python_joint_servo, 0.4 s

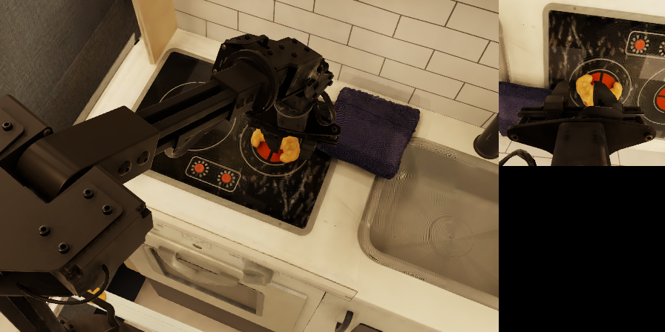R joints -15 9 21 1 53 -23, 302 -82 59, 10 -3 -99, -13 99 -4, 27. Camera 19 -153 565, 41 18 -89, 40 -92 0
arm.servo_j([-0.262, 0.157, 0.373, 0.024, 0.923, -0.409])
arm.gripper.move(0.027)

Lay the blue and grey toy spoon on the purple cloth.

arm.servo_j([-0.085, 0.071, 0.455, 0.024, 0.943, -0.440])
arm.gripper.move(0.035)
